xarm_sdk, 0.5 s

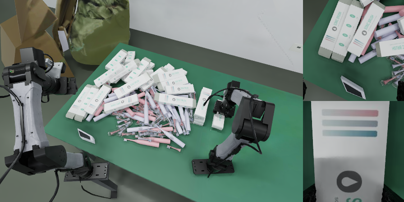R 284 -417 42, 14 -7 -99, -42 -91 0, 54. L 276 356 323, 47 -1 -88, 0 -100 2, 94. Camera -173 4 884, 56 -2 -83, -4 -100 0
right.set_servo_cartesian([283.8, -417.1, 42.4, 179.9, -8.9, -24.6])
right.set_gripper_position(490)
left.set_servo_cartesian([275.5, 356.4, 322.5, 179.0, -28.1, 0.7])
left.set_gripper_position(850)

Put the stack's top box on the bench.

right.set_servo_cartesian([297.9, -421.5, 21.7, 180.2, -11.1, -23.6])
right.set_gripper_position(120)
